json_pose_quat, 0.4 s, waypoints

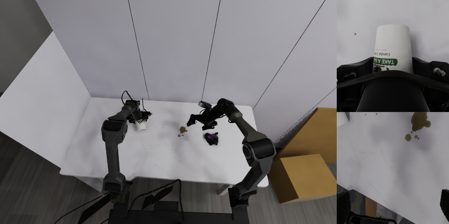R 317 -92 212, -3 53 -85, 9 -85 -53, 100. L 441 258 56, 13 -4 -99, -22 97 -7, 72. Camera -190 27 1077, 57 4 -82, 4 -100 -2
{"right": {"position": [0.317, -0.092, 0.212], "rotation": [0.274, -0.961, -0.045, 0.001], "gripper": 0.100}, "left": {"position": [0.441, 0.258, 0.056], "rotation": [0.063, -0.114, 0.991, -0.029], "gripper": 0.072}}

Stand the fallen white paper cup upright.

{"left": {"position": [0.455, 0.255, 0.073], "rotation": [0.182, -0.085, 0.979, -0.042], "gripper": 0.071}}
